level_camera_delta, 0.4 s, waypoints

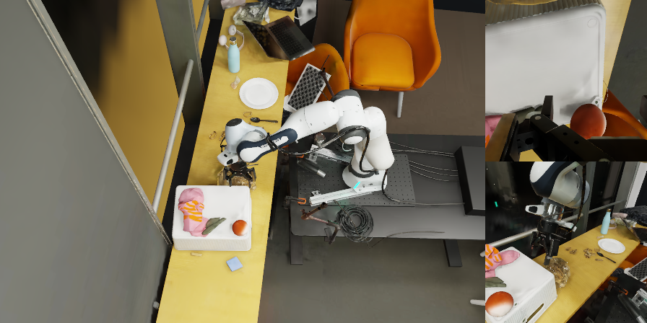R -19 1822 798, 8 89 -45, 98 -15 -14, 84. Camera 2082, -1 89 45, 100 1 0

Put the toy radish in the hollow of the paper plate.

R495492380476474518501
